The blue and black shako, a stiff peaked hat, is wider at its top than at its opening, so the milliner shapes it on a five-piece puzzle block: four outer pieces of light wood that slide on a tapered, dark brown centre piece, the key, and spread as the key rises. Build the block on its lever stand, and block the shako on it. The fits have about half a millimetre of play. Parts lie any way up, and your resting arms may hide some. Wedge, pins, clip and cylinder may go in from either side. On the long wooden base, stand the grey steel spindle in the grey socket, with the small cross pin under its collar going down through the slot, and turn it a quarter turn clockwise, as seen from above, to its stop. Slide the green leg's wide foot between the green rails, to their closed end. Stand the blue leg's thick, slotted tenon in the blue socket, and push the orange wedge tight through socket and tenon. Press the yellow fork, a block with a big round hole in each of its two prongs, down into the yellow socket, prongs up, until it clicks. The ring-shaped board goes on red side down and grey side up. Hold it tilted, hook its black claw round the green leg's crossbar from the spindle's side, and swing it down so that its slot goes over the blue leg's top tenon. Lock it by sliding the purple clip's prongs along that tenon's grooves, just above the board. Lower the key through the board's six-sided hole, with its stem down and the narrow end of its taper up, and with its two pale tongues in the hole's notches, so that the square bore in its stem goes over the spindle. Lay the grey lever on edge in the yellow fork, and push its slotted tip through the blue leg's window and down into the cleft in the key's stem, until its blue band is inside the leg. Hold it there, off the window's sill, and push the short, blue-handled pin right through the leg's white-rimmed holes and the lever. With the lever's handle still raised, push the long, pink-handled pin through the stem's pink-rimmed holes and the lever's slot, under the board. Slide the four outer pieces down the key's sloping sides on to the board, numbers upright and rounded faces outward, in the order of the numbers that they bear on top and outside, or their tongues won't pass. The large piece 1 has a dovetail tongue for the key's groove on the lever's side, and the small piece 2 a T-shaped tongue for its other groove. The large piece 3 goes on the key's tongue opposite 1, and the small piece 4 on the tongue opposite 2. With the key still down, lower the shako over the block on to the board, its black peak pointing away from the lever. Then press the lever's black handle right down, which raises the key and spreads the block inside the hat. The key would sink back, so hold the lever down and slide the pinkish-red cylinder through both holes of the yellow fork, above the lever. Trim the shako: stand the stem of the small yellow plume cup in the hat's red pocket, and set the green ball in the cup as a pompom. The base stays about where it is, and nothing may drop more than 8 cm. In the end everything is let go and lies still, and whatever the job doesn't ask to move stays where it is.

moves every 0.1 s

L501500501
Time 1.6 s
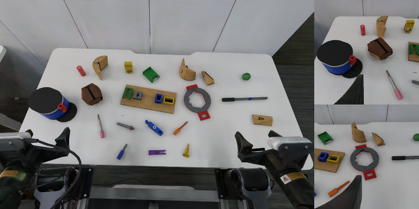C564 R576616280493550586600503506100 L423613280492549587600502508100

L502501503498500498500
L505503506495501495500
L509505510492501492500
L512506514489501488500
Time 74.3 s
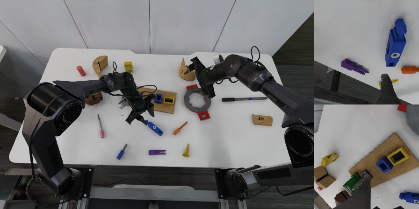C564 R538638342461586534549551429080 L494667310539587468563500578044

L503504500
L502502500
hold
hold
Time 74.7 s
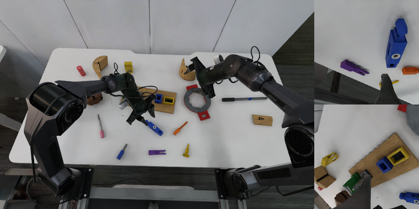C564 R538638342461586534549551429080 L495668310539586468563500577044

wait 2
L504509498
L508518496499500500500
L511524494
L510524492499500499500
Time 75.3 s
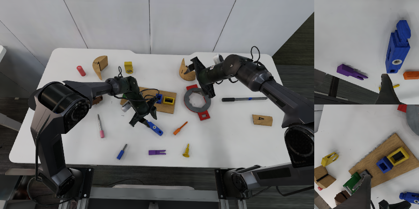C564 R538638342461586534549551429080 L498674309539586468563500577044

L507517494
L506514495
L505513495
L505512494
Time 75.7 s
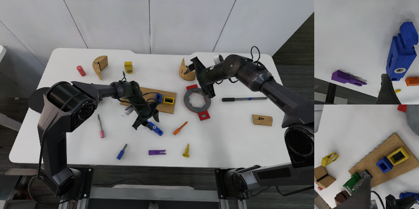C564 R538638342461586534549551429080 L500678308540586468563499577044

L502508495
L502507496
L502507496
L502508496
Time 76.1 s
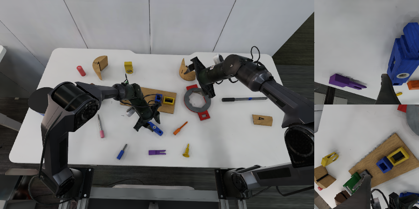C564 R538638342461586534549551429080 L501681307540586468563499577044

L503508495
L503508495
L501506496
L500504497
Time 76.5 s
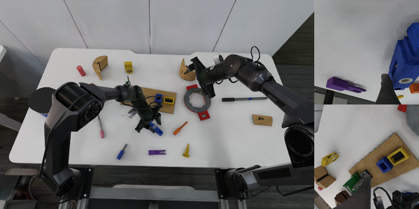C564 R538638342461586534549551429080 L503683306540586468563499577044

L499502498
L498501498499500500460
L498501498499500500460
L498501498500500500471
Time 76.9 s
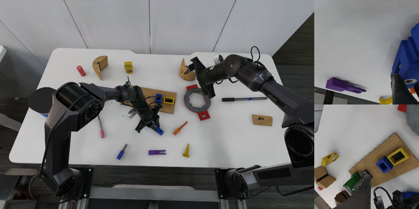C564 R538638342461586534549551429080 L503683306540586468564499577020

L498501498500500500481
L498501498500500501481
L498501498499500501481
L498501499
L499501499
L499501499
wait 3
L499494499
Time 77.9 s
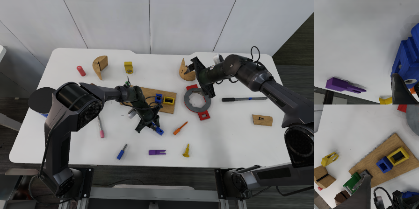C564 R538638342461586534549551429080 L503683306540586468563499577020

L499487499
L499477500501501500490
L500466504504501499490
L503468513511503497490
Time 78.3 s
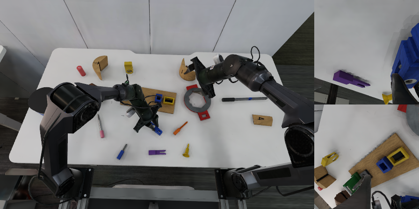C564 R538638342461586534549551429080 L501678305538587468565500576020

L505475519517506496490
L508485523522508495490
L511490527525509494490
L514491529526510493490
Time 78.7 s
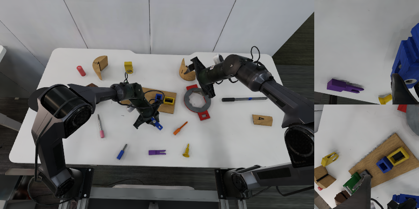C564 R538638342461586534549551429080 L502676311539590482570484570020

L515490530526510493490
L516489529526510494490
L516488529527510494490
L517486530527509494490
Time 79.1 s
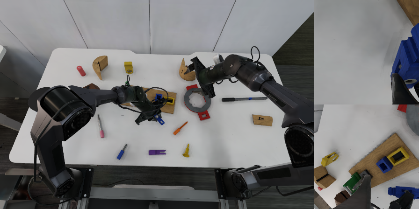C564 R538638342461586534549551429080 L505676317541591498577466554020

L517484530527509495490
L516483530527508496490
L515482529527508497490
L514481528527508498490
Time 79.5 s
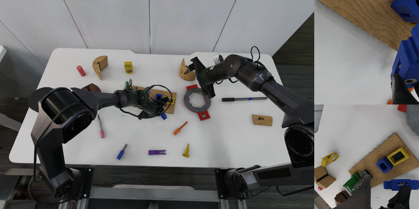C564 R538638342461586534549551429080 L508675324543589517581454536020

L513480528527508499490
L512479528527507500490
L510478528527507501490
L508477527527506502490
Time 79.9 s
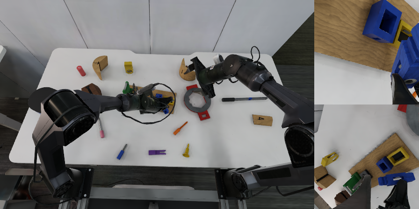C564 R538638342461586534549551429080 L511673330543583534585449516020

L507478526527506504490
L505478525528506506490
L503478524527505507490
L500480522526503509490
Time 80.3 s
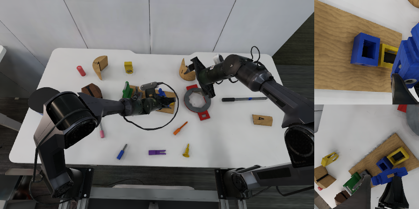C564 R538638342461586534549551429080 L512669336541575552589454496020

L498481521525502510490
L495483519524502512490
L493484518523501513490
L491485516523500514490
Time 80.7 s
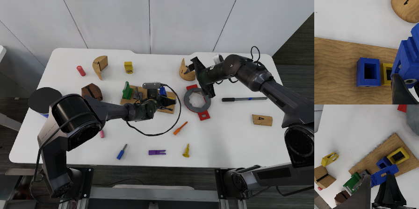C564 R538638342461586534549551429080 L511667340534566567594469483020

L490485514522499515490
L489488511520498515490
L488489509518498515490
L489492507514497513490
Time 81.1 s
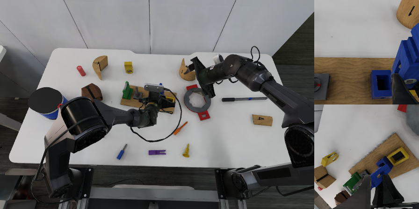C564 R538638342461586534549551429080 L508666342524558578597489479020

L490494506512497511490
L493494505509497507490
L496495505507497505490
L497497504506497503490
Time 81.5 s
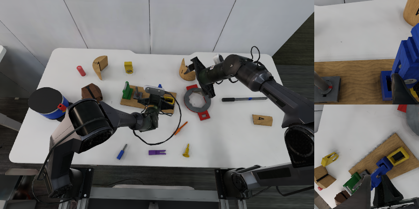C564 R538638342461586534549551429080 L506668342518555582598499479020

L498496504505498502490
L500493505505498500490
L501490505504498500490
L501489505504499499490
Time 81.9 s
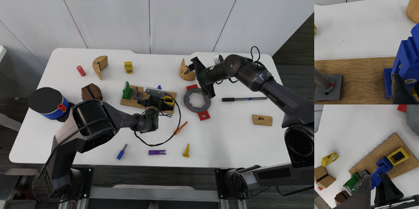C564 R538638342461586534549551429080 L505669342516554582598501480020

L501489505504499499490
L501489505504498499490
L502490504503499499490
L502492503
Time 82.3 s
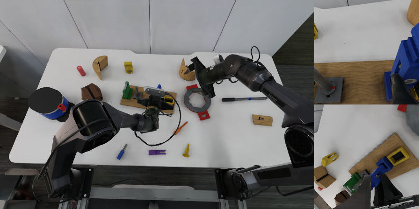C564 R538638342461586534549551429080 L505668343516552584598501481020

L501495502
L501495502
L501496501
L501496501
L500498501
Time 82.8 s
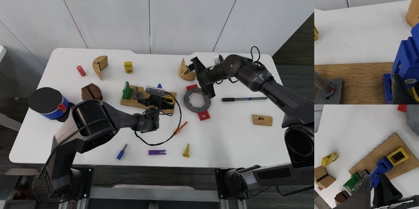C564 R538638342461586534549551429080 L505667343516552584598501481020

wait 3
L500503499
L499506499
L499506499
L499508499
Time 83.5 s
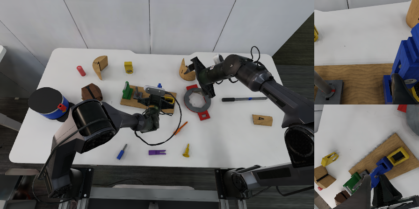C564 R538638342461586534549551429080 L506667343516551584598500481020

L499509498
L499511498
L499512498
L498513498
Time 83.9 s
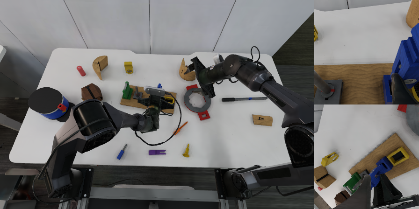C564 R538638342461586534549551429080 L506668343516551585598500481020

L499513498
L499512499
L499512499
L499510499
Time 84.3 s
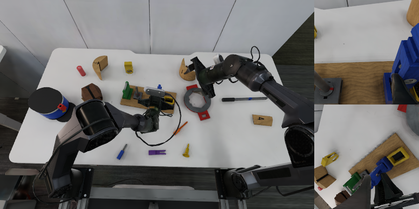C564 R538638342461586534549551429080 L505669343516551584598500481020

L499509499
L499508499
L499507499
L499507499
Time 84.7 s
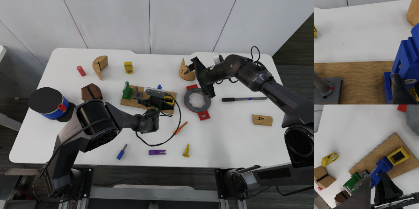C564 R538638342461586534549551429080 L505670343516551584598500481020

L499507499
L499506499
L499504500
L499502500
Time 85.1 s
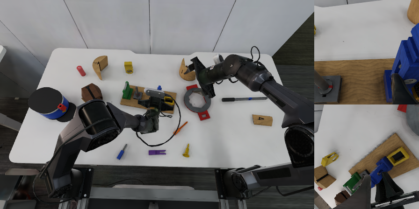C564 R538638342461586534549551429080 L505671343516552584598501481020

hold
hold
L499504500
L499507500500500501490
L499508500
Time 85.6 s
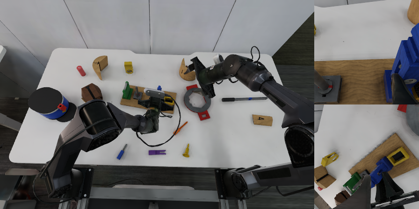C564 R538638342461586534549551429080 L505671343516551585598501481020

L499510499
L500513499
L501514499
L501516499
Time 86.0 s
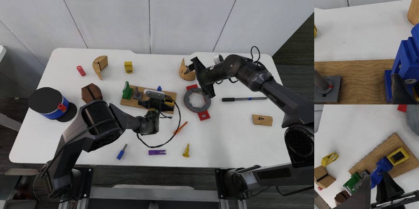C564 R538638342461586534549551429080 L505671343515549586598501482020

L501516499
L501515499497501501490
L501515500496501501490
L501515500496501501490
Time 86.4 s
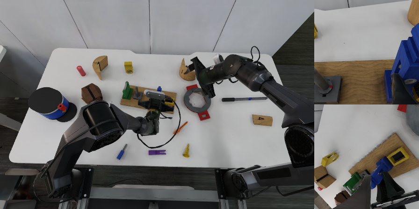C564 R538638342461586534549551429080 L505671343515548586598502482020

L501515500496501501490
L501515500496501501490
L501515500496501501490
L501515499496501501490
L501515500496501501490
L501515500496501501490
L501515500496501501490
L501515500496501501490
L501515500496501501490
L501515499496501501490
L501515500496501501490
L502510500496501500490
L502504500496501500490
L502500500496501500490
L501497500496501501490
L501496500496501501490
L501492500
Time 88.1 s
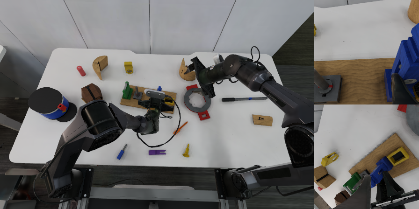C564 R538638342461586534549551429080 L505672343516551585598502481020

L500494500
L500496499
L499498500
L499498500
L499499500
L499500500
L499501500
L499502500
L499503500
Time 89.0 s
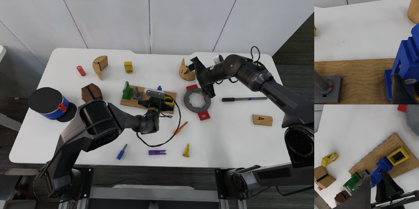C564 R538638342461586534549551429080 L505671343516551584598502481020

L499504500
L499505500
L499505501
L499504501
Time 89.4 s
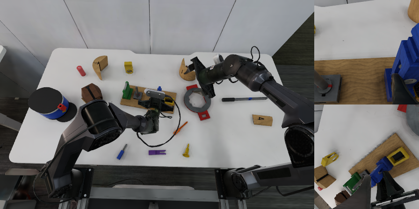C564 R538638342461586534549551429080 L505672343516551584598502481020

L499503501
L499502500
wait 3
L499504500
L499507500
L499506500
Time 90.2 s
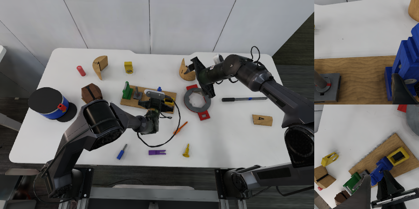C564 R538638342461586534549551429080 L505674343516551584598502481020

L500506500
L500505500
L500504499
L500502499
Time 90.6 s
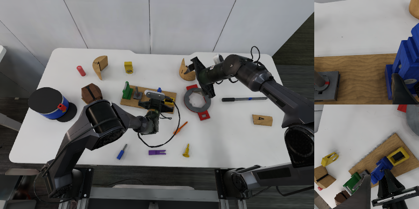C564 R538638342461586534549551429080 L505675343516552584598502481020

hold
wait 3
L499501500500499500514
L499500500500499500513
L499500500500499500511
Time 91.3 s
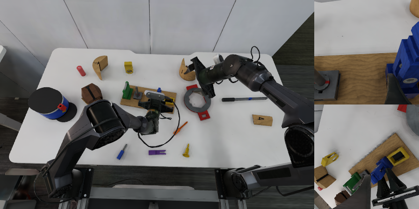C564 R538638342461586534549551429080 L505676343515552584598502481031

hold
hold
hold
hold
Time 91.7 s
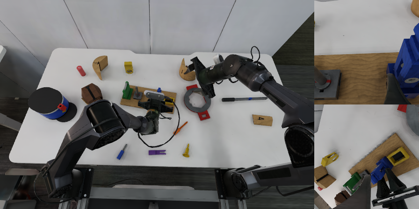C564 R538638342461586534549551429080 L505676343515552584598502482032

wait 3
L500494491
L498489481
L495483475
L492479474499501499500
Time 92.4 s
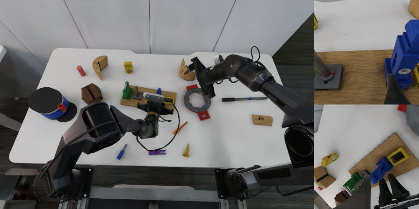C564 R538638342461586534549551429080 L504672338515552584598501482032

L484473486498501497500
L478469498497500495500
L480474503496500494500
R497503497499497499500 L478475509495500494500
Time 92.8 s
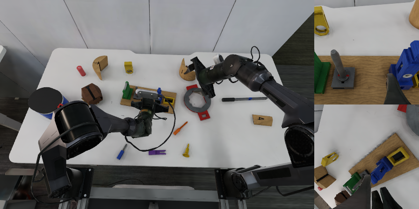C564 R538638342461586534549551429080 L498662337517552584598496483032

R495506495499494497500 L477476511494501493500
R493508493499492496500 L477476511495501493500
R490512490498489495500 L475476512495501493500
R487515487498486494500 L474476512495501493500
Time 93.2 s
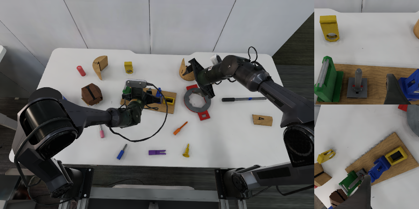C564 R536639341462587532555549433080 L490653343520554582598487485032

R486517485497484493500 L473475513495502493500
R490513487498488494500 L482484508496502495500
R490513486497488494500 L481484507497502496500
R489514485497487493500 L478483508496501496500
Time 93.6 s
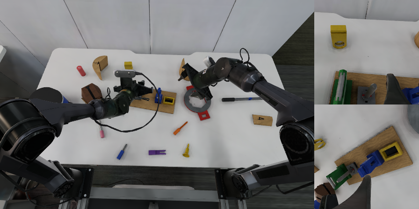C564 R533643338463589527566545440080 L482646347523555580597480485032

R487517482497484493500 L474478511496501495500
R490513486497488494500 L481484508497501496500
R490513485497486494500 L482482509498501496500
R489515482497484493500 L479478511498500496500
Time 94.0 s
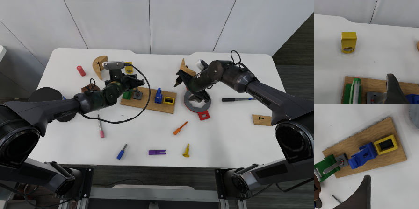C564 R530646334465592520576540448080 L474640351525556579596475487032

R489514482497484493500 L479478511498500496500
R487516479497481492500 L477478511498499497500
R487517476497479491500 L477480510497499497500
R486518474497476490500 L481484506497500498500
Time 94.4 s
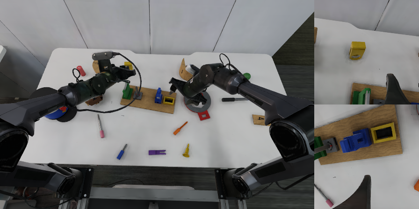C564 R525650328469594512587533464080 L466634356525557579595471491032

R487518473497475490500 L484487502
R489518473497475490500 L492493499
R490517473497475490500 L497496498
R492517473497475490460 L500497498
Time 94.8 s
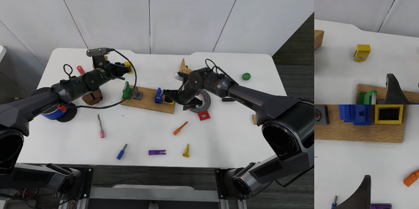C564 R521655320476597504596524488073 L463632357525557578595471491032

R493516474497475490460 L500498498
R495515475498475490473 L501497498
R496514475498475490492 L501497498
R497514475498474490500 L501498498
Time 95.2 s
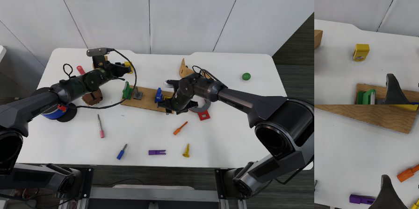C564 R519659314484599499598516513039 L463631356526558578595471490032

R498513477498475491500
R500510482498482493500
R501509484498484493500
R502508485498485493500
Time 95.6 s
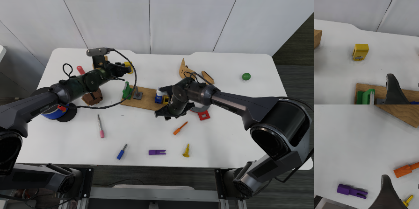C564 R518661309491600496594510532039 L463631356526558577595471490032

R502508485498485493500
R502507488498488495500
R502506489498488495500
R503507488498487494500
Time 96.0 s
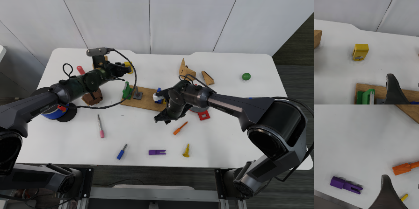C564 R518662307495600495590506544039 L463631356526558577595471490032

R503507487498486494500
R503507488498487494500
R503505490498491495500
R503504493498494496500
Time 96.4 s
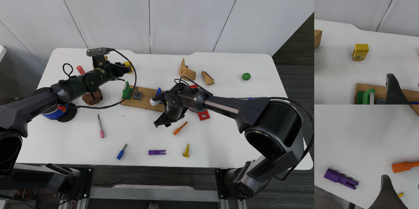C564 R518663305499600495584503553039 L463631356526558578595471490032

R503503494498497497500
R503503495498498498500
R502503495498498498500
R502503495498498498500
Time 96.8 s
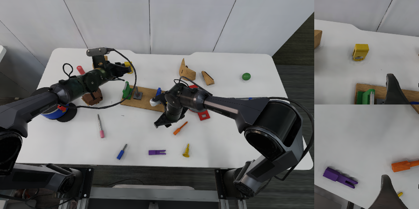C564 R518664304500600494584503554039 L463631356526558578595471490032

R502502496499498498500
R501501497
hold
hold
